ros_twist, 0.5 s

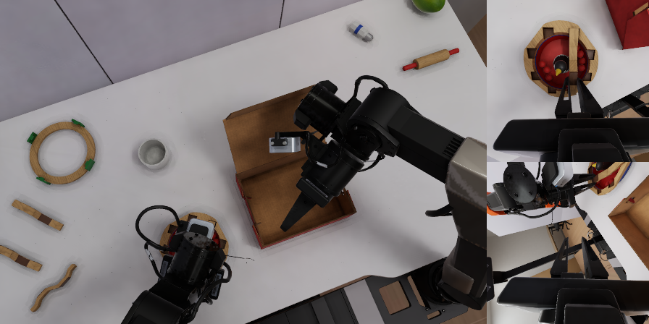R 212 -41 194, -43 78 -46, 17 -43 -89, 23. L 214 123 52, 27 -19 -94, -58 -81 0, 13. Camera 171 51 843, 24 -9 -97, -36 -93 0

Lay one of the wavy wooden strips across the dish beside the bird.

right_twist: {linear: {x: 0.000, y: 0.000, z: 0.000}, angular: {x: 0.00, y: 0.00, z: 0.00}}
right_gripper: {position: 0.024}
left_twist: {linear: {x: -0.002, y: 0.005, z: -0.008}, angular: {x: -0.03, y: -0.08, z: -0.05}}
left_gripper: {position: 0.000}
